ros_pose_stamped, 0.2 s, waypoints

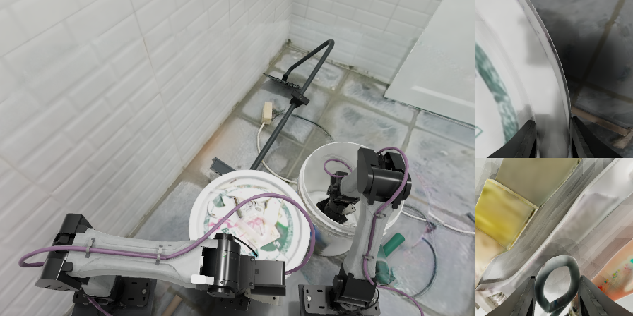R 294 -356 45, -1 0 -100, -88 -47 1, 30. L 7 -34 378, 9 -15 -98, -98 15 -12, 23. Camera -108 -19 1077, 55 1 -84, 4 -100 2
right_pose: {position: {x: 0.2941, y: -0.3557, z: 0.0454}, orientation: {x: 0.859, y: -0.512, z: -0.003, w: 0.002}}
right_gripper: {position: 0.0301}
left_pose: {position: {x: 0.0069, y: -0.0344, z: 0.3777}, orientation: {x: 0.647, y: -0.757, z: 0.087, w: 0.012}}
left_gripper: {position: 0.0234}

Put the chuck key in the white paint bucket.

right_pose: {position: {x: 0.2940, y: -0.3544, z: 0.0411}, orientation: {x: 0.858, y: -0.513, z: -0.004, w: 0.001}}
right_gripper: {position: 0.0000}
left_pose: {position: {x: 0.0069, y: -0.0346, z: 0.3776}, orientation: {x: 0.647, y: -0.757, z: 0.088, w: 0.012}}
left_gripper: {position: 0.0000}
